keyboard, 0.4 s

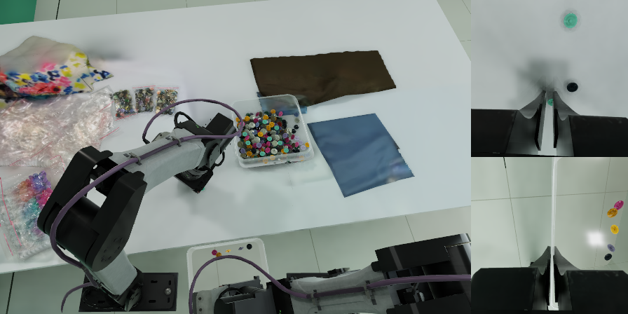R 22 828 20, -47 87 12, -10 -18 98, 2. L -91 778 274, -32 94 15, 52 5 85, 9. Camera 1080, 1 91 41, 100 -2 0

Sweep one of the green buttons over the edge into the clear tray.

R> w1 x2 L> d40 s31 e9
